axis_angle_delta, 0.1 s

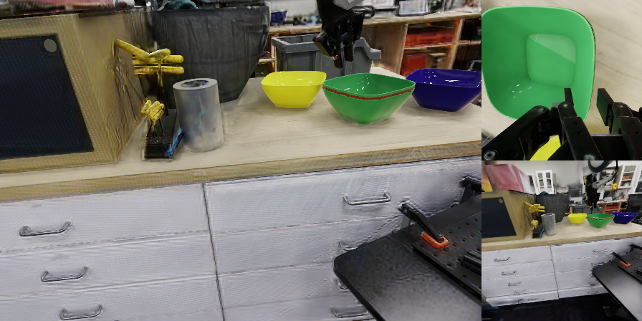R 488 33 174, 5 -33 -94, -4 94 -34, 30. Camera -100 568 320, 82 -33 -47, -41 -91 -7

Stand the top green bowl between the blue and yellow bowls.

position: -0.2 1.7 -0.5; rotation: 0.54 0.77 -0.34 2.8; gripper: 3.0
